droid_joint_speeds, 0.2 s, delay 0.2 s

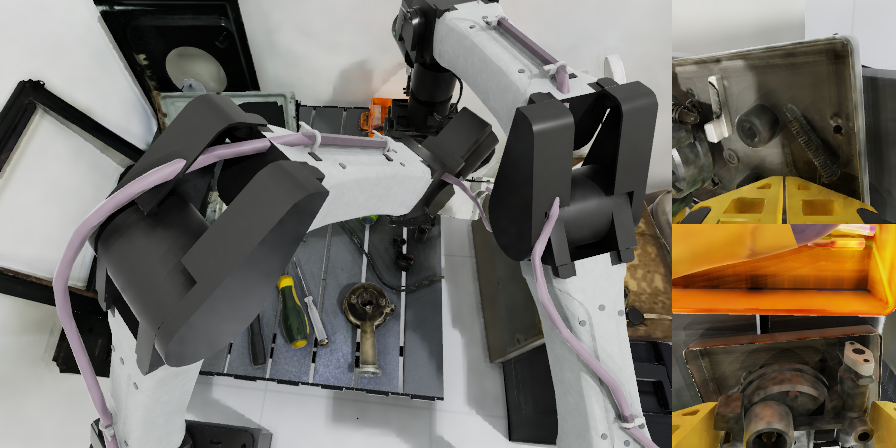R joints 20 148 136 -77 0 19, 469 -61 34, 1 1 -100, 2 -100 -1, 63. L joints -42 124 82 -23 -20 55, 400 -52 16, 52 0 -85, -85 4 -52, 0. Camera 55 2 558, 46 10 -88, 11 -99 -6

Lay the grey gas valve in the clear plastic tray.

[0.00, 0.00, -0.02, 0.00, 0.00, 0.00, 0.17, 0.00, 0.01, 0.01, -0.01, 0.00, 0.00, 1.00]
